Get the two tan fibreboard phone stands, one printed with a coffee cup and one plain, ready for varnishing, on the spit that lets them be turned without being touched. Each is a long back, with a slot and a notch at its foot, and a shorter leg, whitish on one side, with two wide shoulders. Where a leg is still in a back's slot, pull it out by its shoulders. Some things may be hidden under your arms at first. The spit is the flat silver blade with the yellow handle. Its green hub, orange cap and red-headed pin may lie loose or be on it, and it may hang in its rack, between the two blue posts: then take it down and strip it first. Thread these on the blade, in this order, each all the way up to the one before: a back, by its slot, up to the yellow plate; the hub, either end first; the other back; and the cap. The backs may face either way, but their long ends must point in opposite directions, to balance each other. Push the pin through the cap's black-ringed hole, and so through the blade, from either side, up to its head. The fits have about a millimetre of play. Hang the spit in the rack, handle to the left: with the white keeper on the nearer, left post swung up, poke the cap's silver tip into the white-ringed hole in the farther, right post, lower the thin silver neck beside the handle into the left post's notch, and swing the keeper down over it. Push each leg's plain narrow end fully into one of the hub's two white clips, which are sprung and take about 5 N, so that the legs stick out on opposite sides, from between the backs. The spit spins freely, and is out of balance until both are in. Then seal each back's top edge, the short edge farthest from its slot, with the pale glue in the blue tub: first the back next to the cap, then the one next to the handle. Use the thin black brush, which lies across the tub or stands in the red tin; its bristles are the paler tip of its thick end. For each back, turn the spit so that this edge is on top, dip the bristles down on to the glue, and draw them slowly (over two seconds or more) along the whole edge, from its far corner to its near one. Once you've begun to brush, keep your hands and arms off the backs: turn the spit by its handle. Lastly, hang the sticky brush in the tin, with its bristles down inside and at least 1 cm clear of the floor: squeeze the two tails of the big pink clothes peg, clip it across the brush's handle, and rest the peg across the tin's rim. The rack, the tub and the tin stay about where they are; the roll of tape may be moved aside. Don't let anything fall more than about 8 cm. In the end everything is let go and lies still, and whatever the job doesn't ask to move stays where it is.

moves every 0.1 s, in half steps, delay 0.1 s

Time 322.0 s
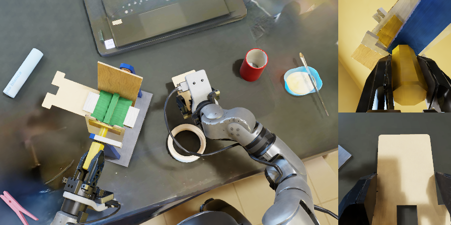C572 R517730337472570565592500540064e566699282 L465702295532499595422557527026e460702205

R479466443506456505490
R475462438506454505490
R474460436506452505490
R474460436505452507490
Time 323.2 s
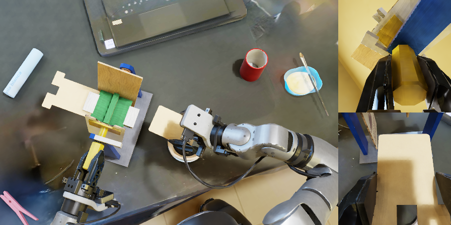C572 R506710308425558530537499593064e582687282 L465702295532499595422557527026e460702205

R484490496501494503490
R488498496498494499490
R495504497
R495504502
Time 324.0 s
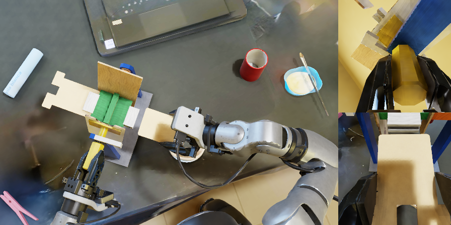C572 R500706306421556526529498596064e578687286 L465702295532499595422557527026e460702205

R504508504
R504508504
R504508504
R504506504
R504506504
R504506504
R504508504
R504506504
R503506504
R503506504
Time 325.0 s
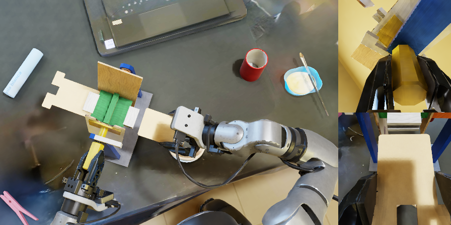C572 R500706306421556525530498595064e578687286 L465702295532499595422557527026e460702205

R503506504
R503504504
R503504504
R504504502
R503504504
R504504502
R504504502
R503504504
R503504504
R503504504
R503504504
R503504504
R502504501
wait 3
R497500501
R493498501
R488496501
R486496497
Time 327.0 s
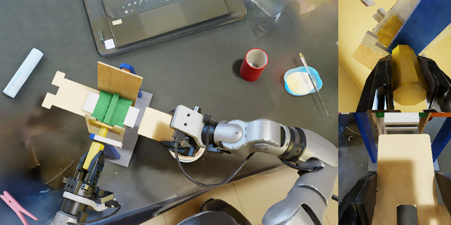C572 R500706307422556526531498595064e577687286 L465702295532499595422557527026e460702205

R492498498
R496500498
hold
hold
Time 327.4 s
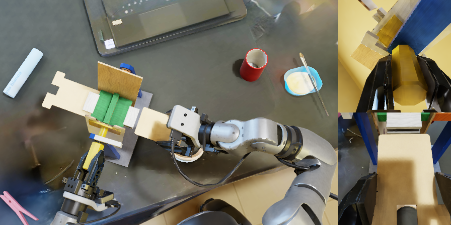C572 R499706307422557526531499595064e576687287 L465702295532499595422557527026e460702205

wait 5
R499500502
R496502503
R494500504
R491500504
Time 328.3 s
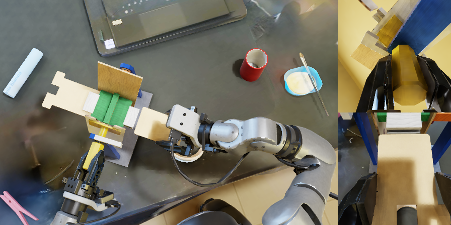C572 R498706307422557525530499595064e575687287 L465702295532499595422557527026e460702205

R489498504
R489500504
R489500504
R489500504
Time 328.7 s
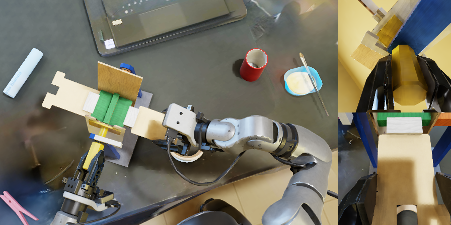C572 R496706307422557526530499595064e573687288 L465702295532499595422557527026e460702205

R488498505
R486498506
R486498506
R486496506
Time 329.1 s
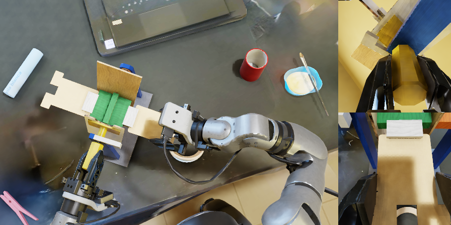C572 R494705308422558525530498595064e571687289 L464702295531499595422557526026e460702205

R500500500500500500490 L504500500
R500500500 L504500500
L506500501
L504500500
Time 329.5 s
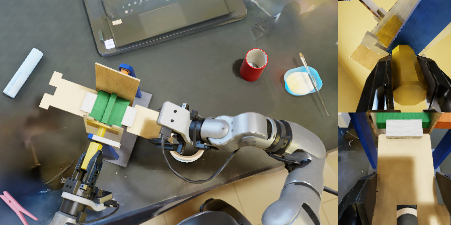C572 R494706308422558525530499595064e571687290 L464702295531499595422557526026e460702205

L504500500
R497498501 L504500500
R497496501501500503490 L504500500
R490496502 L504500500
R485494504 L504500500
R482494504 L504500500
R482492504 L507500499
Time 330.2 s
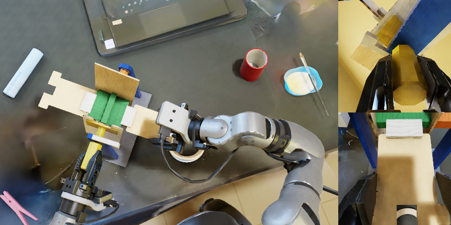C572 R494706308423559525529498596064e570687290 L463702295530499595421556525026e460702205

R500500500500500500490 L509500500
R500500500 L509500500
L509500500
L509500500
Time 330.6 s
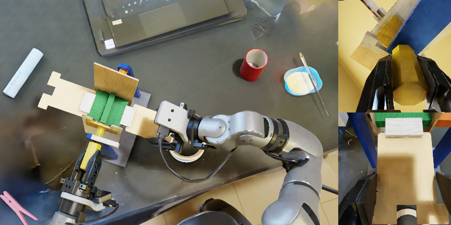C572 R493706309423559525530498596064e569687291 L463702295530499595421556525026e460702205

L509500500
R496496500500500500490 L509500500
R496494498 L509500500
R491494500 L509500500
R485492504 L509500500
R482492504 L509500500
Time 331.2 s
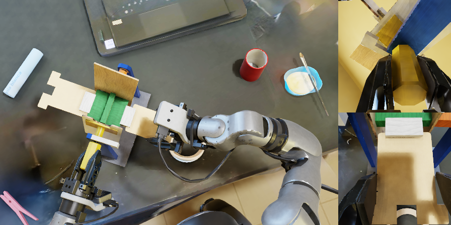C572 R493706309424560525530498596064e568687291 L463702295530499595421556525026e460702205

R485494504 L509500500
R487496503 L509500500
R487494503 L509500500
R489494504 L509500500
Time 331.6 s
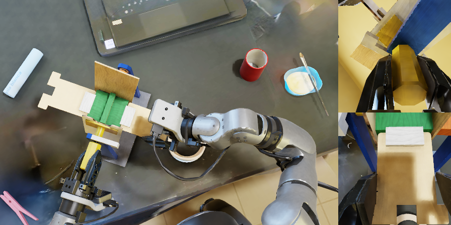C572 R490705309423559525530498596064e566687292 L463702295530499595421556525026e460702205

R492496503 L509500500
R492496503 L509500500
R493494501 L509500500
R493494501 L509500500
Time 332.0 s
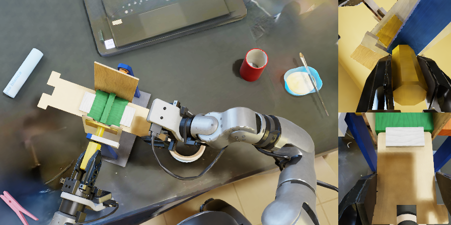C572 R490706309424560524529498596064e565687292 L463702295530499595421556525026e460702205

R493494501 L509500500
R493494501 L507498499
R493494501 L504498500
R493492501 L504498500
R493492501 L505498498
R493494501 L505498498
R493494501499500502516 L504498500
R493494501501500503516 L507498499
R493492501501500503514 L507498499
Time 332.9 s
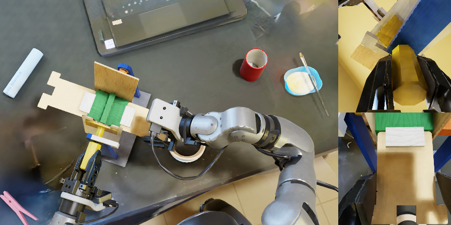C572 R490705309424560524529498596071e565687292 L464702295530499595422556526026e460702205

hold
hold
hold
hold
R503496499
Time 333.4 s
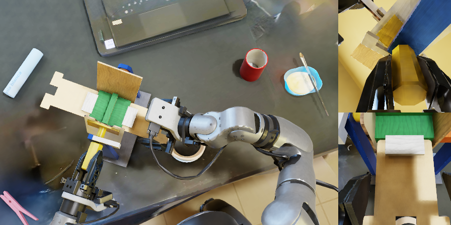C572 R489705310423559525530498595079e565687293 L464701295531499595422557526026e460702205

R508494497
R521484493
R535476488 Le485482495
R556478490497504496500 Le483480494
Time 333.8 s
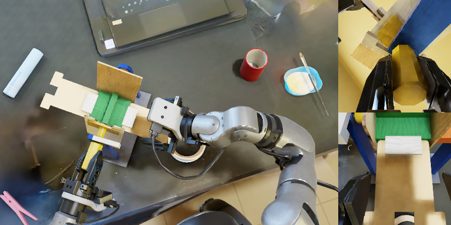C572 R492703309424559526530497595079e568685292 L464701295531499595422556526026e460701205

R568480494496508496500
R576494505496514491494
R575508511496518491494
R572516516498520490500 Le487486498
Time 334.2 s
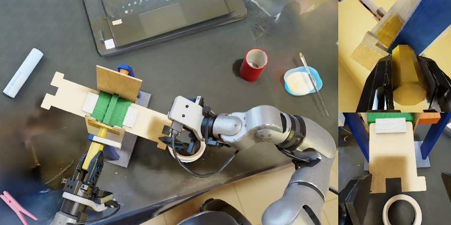C572 R503701310428563529536497593076e575682290 L465701295531499595422557526026e458699204

R573518519498522490493 Le486482497
R574516521498522490493
R576518522496524489500
R552510517499518493500
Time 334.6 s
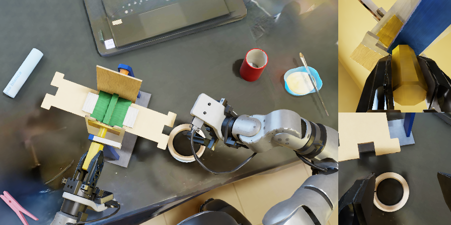C572 R519706313439570538549496587067e584680283 L465702295531499595422557526026e457698204

R553510520501518494493 L497500501499498497490
R563516521500520491493 L497500501498498495490
R580522527498526486500 L497500501497498492490e489486499
R557510524502520492500 L497500501496500494490e488484501
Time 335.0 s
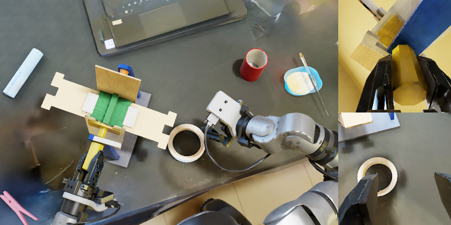C572 R527709315446573542557495582061e589679279 L465702295531498595423559526026e456697204

R558512522500520491494 L496500500496500491490
R568518525501522489494 L496500500496498487490
R582522528498526486500 L496500500495498484490
R562514524501520489500 L495500502495498488490
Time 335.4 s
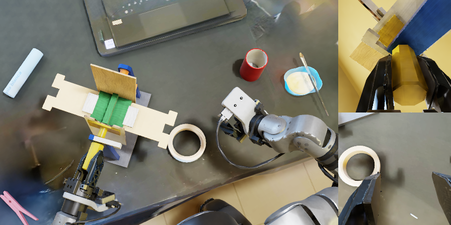C572 R538712318456576548566492574056e592678274 L465702295531498595428564525026e455696204

R563514521501518489493 L493500501496498491490
R572520521500520487493 L493500501497498492490
R587526523498526486500 L493500501497498492490
R562516520501518489500 L493500501496498494490
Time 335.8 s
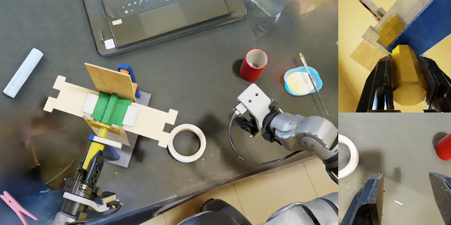C572 R551716322469579552575487565049e595678270 L465702295531498595433570523026e455696204

R562514520501518489494 L493500501
R571518520499520488494 L493500501
R588524521498526486500 L493500501
R565516517501520489500 L493500501
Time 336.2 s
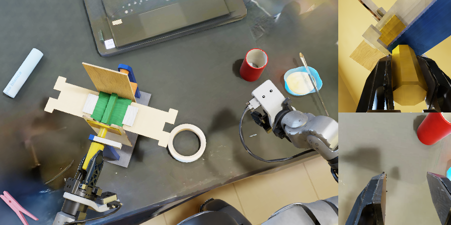C572 R561720324479582554581483557044e596677267 L465702295531498595434572523026e455696204

R566516515501520489494 L493500501
R575518515499520488494 L493500501
R591522519498524486500 L493500501
R569514514499518488500 L493500501
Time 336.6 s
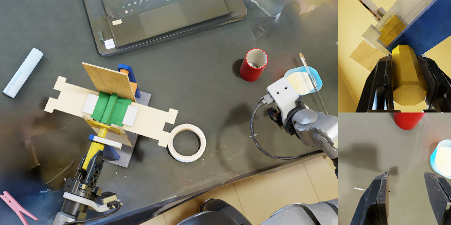C572 R572723327490583555586479547038e597677266 L465702295531498595434572523026e455696204

R569514514500518487493 L493500501
R577518512498522486493 L493500501
R588520513499524484500 L493500501
R570516508499518488500 L493500501
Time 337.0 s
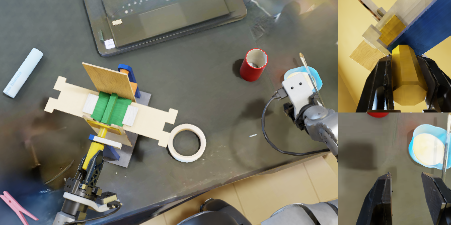C572 R581725329500583556589475538032e597677265 L465702295531498595434572523026e455696204

R559512507499514488495 L493500501
R554510504498512490495 L493500501
R552510504498512490500 L493500501
R545506504500510491500 L493500501
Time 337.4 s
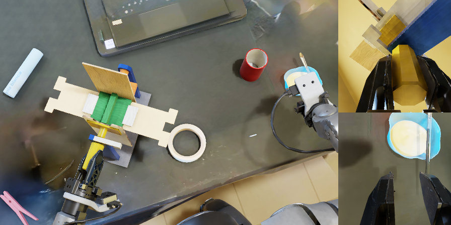C572 R591728331509583555591471530028e597677266 L465702295531498595434572523026e455696204

R537504503500508491500 L493500501
R533502501499508493500 L493500501
R530502499499506493500 L493500501
R530502499499506493500 L493500501
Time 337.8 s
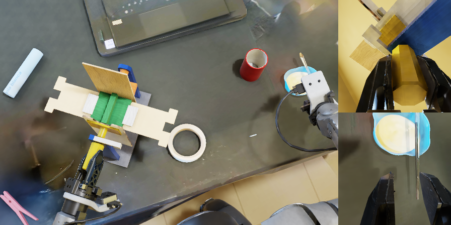C572 R595729331513583555591469526028e597677266 L465702295531498595434572523026e455696204

R529502501499506493500 L493500501
R529502501499506493500 L493500501
R522500500499504493500 L493500501
R517498497498502495500 L493500501
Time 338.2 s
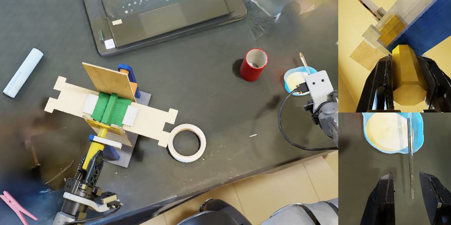C572 R598730332516583554592467524028e597677266 L465702295531498595434572523026e455696204

R513498497 L493500501
R513498497 L493500501
R513498497 L493500501
R512498499 L493500501
R512496499 L493500501
R512496499 L493500501
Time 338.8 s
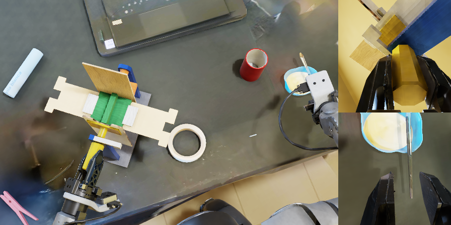C572 R598730332515583554592468523028e597677267 L465702295531498595434572523026e455696204

R513496497 L493500501
R511498496 L493500501
R511498496 L493500501
R511498496 L493500501
R511496496 L493500501
R511498496 L493500501
R513498497 L493500501
R513498497 L493500501
R513498497 L493500501
R511498496 L493500501
R511498496 L493500501
R510498498 L493500501
R510498498 L493500501
R510498498 L493500501
R508498497 L493500501
R508498497 L493500501
R508498497 L493500501
R512506504502498496500 L493500501
R513514509504494497500 L493500501
R520532519507490499500 L493500501
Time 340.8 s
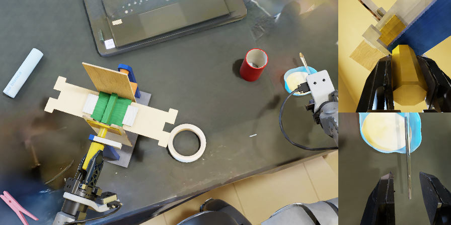C572 R599730332515582555591467524028e596678267 L465702295531498595434572523026e455696204

R523544525509488500500 L493500501
R523544525505490498500 L493500501
R521538520502494496500 L493500501
R518526509 L493500501
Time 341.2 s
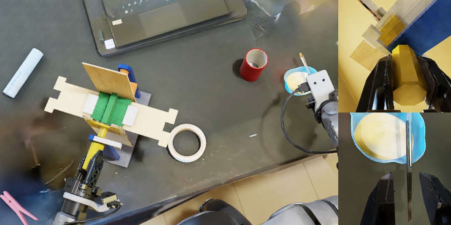C572 R600736337511580559590467528028e595681268 L465702295531498595434572523026e455696204

R517520502 L493500501
R514510498 L493500501
R510506498 L493500501
R506502496499500497473 L493500501
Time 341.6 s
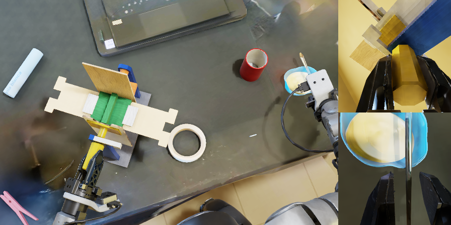C572 R602739338511580559590467528028e593682270 L465702295531498595434572523026e455696204

R506502496499500497473 L493500501
R506500496499500497486 L493500501
R506500496 L493500501
R506500496 L493500501
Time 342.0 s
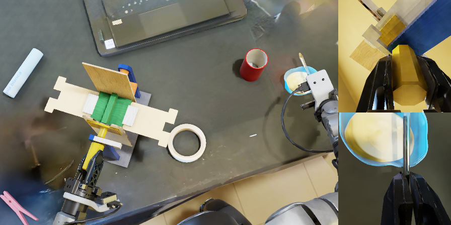C572 R602739338511580559590467528005e593682270 L465702295531498595434572523026e455696204

R506500496 L493500501
R506482496 L494500499
R504468497 L496500500
R503460499
R496472503 L496500500
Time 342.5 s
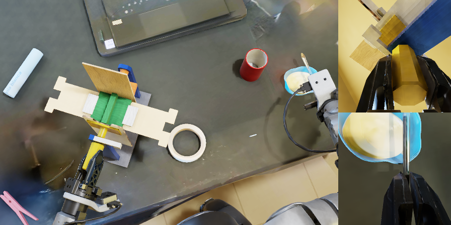C572 R603737338512580559589465529005e594680270 L465702295531498595434572523026e455696204

R499476502
R500478500 L498500499500500500490
R502476501
R499478502
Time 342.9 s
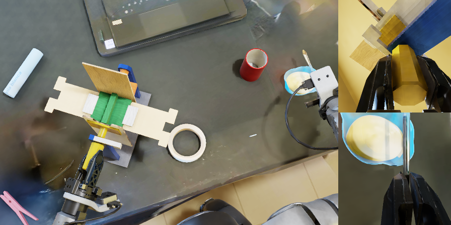C572 R602732338512580559589465529005e595678269 L465702295531498595434572523026e455696204

R501478503
R502478501
R502480501 L498500499
R500488500
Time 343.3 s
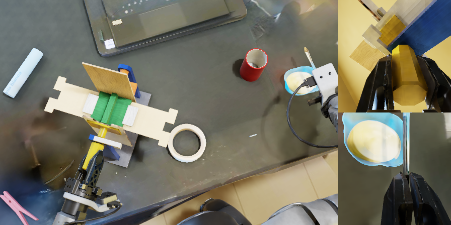C572 R602729338512580559589465529005e596676269 L465702295531498595434572523026e455696204

R499492502
R502496501
R502496501
R502496501
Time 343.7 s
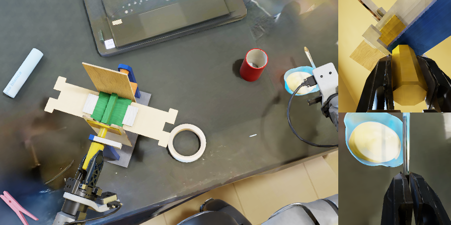C572 R602728338512580559589465529005e596675269 L465702295531498595434572523026e455696204

R502496501
R502496501
R502496501
R502496501
R504496502
R504496502
R504496502
R502496501
R502496501
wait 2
R502496501500496496496
R504494502498492490496
R504488504497484479496
R506486505496478471496
R506484505497472465496
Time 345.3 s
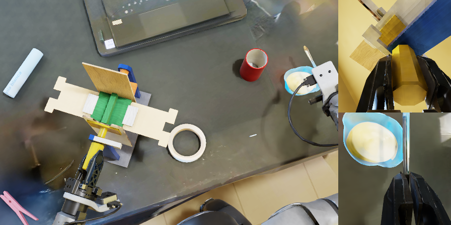C572 R603726339515579559583458535005e596673270 L465702295531498595434572523026e455696204

R507484504496470462496
R504482504496470462496
R504482506496470462496
R504482506496470462496
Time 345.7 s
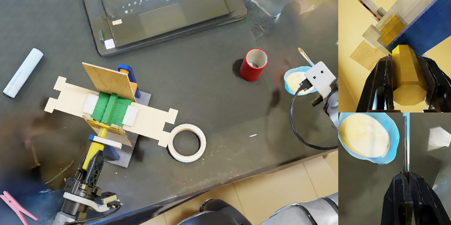C572 R604723340522576561565442549005e596668271 L465702295531498595434572523026e455696204

R504482504495470462496
R504482504495470462496
R504482504495472462496
R505482503496472460496
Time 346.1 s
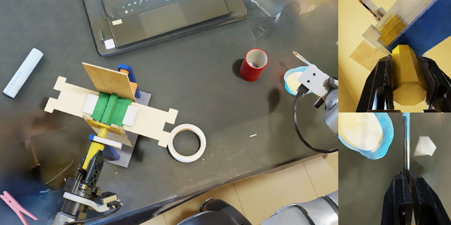C572 R604719341527573563541432561005e596663272 L465702295531498595434572523026e455696204

R505480503496472460496
R505478503497472461496
R504478504497472461496
R502476505497472461496
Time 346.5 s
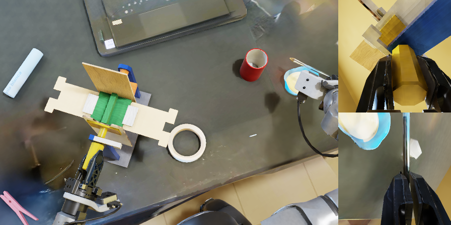C572 R604716341532568566517428567005e595659273 L465702295531498595434572523026e455696204

R504476506497472461496
R504476506497472461496
R504478506496472462496
R504478506496472462496
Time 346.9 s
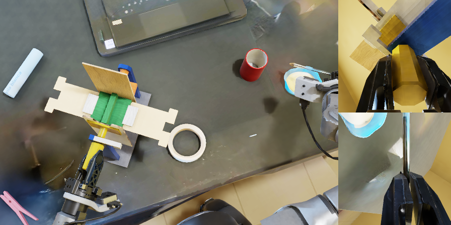C572 R604712342535563570489429569005e592654275 L465702295531498595434572523026e455696204

R504478506496472462496
R499474511498470463496
R500474509498472463496e519512480
R513482497495476462496e536526464
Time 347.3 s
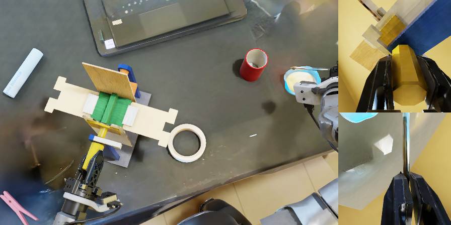C572 R600703347531553579458433561005e588648277 L465702295531498595434572523026e455696204

R535510475486480453496e547542459
R555530458474482440496e538534463
R555532458474482440496e537532462
R554532460476482441496e533530465
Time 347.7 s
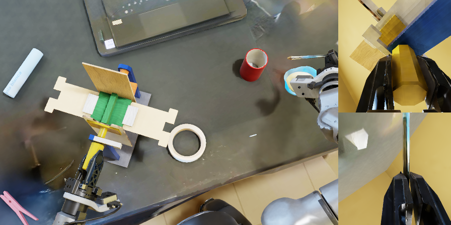C572 R597698349528545584441439553005e590648275 L465702295531498595434572523026e455696204

R549540460473482442496e530526470
R543566459471486450496e513518496
R528568471475486461496e491502527
R509540496492492480496e472492546
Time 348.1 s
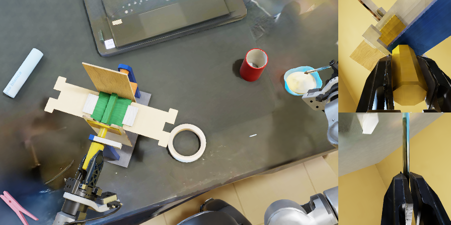C572 R603702345532546583423462551005e592651272 L465702295531498595434572523026e455696204

R507522504501498494496
R507516504
R509512504e464498536
R511514501e464500531
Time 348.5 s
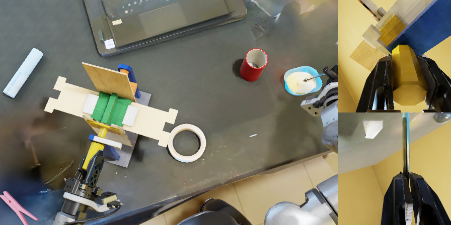C572 R602708344530546583419466549005e589650279 L465702295531498595434572523026e455696204

R511514501e466502528
R511512501e465504525
R511512501e469506522
R511506501501502494496e472504515
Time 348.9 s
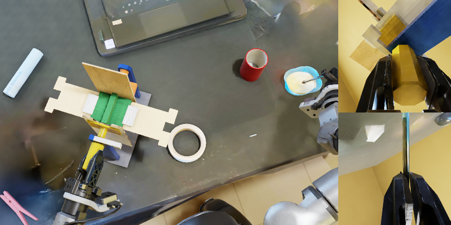C572 R603710344531546583420466549005e587651282 L465702295531498595434572523026e455696204

R508500502e475502510
R508498502e479500507
R506498501e479500505
R506500501e479500505
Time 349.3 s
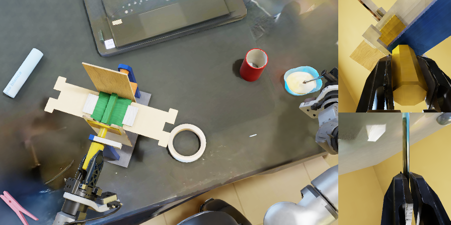C572 R603710344532546583420466549005e586652283 L465702295531498595434572523026e455696204

R506500501e479500505
R506500501e479500505
R506500501e479500505
R506500501e479500505
R506500501e479500505
R506500501e479500505
R506500501e479500505
R506500501e480500504
R504500500e480498504
Re481498502
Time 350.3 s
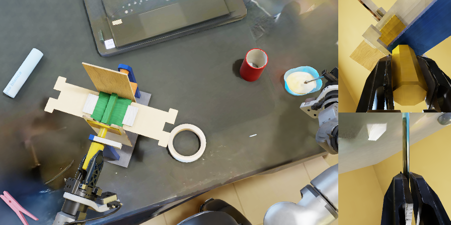C572 R604710345532545583419467549005e586652283 L465702295531498595434572523026e455696204

Re481498502
Re481498502
R503506499
R502512501
R502514501
R500510504
